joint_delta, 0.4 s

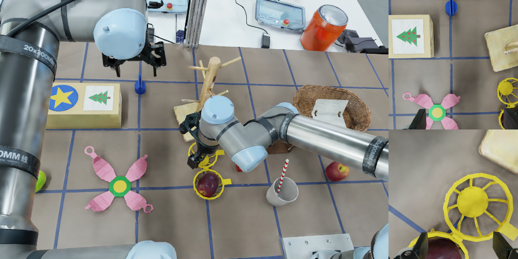R joints 124 -74 110 -127 -94 -8, 381 18 99, 2 -5 -100, 66 -75 5, 78. L joints -90 -88 -87 -91 87 -1, 494 232 386, 5 -5 -100, 2 -100 5, 88. Camera 1 199 954, 49 -16 -86, -8 -99 14

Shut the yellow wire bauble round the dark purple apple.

R494544444516485161501
